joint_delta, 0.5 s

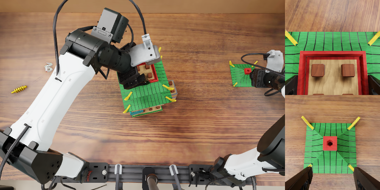R joints -33 97 62 -24 -19 -29, 369 -427 99, 58 0 -81, 1 -100 0, 46. L joints -27 91 94 -67 27 44, 292 22 267, 15 -58 -80, -97 -25 0, 76. Camera -7 14 837, 36 2 -93, 2 -100 -1

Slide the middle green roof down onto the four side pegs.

R500500500500500500501 L501495467521500495459
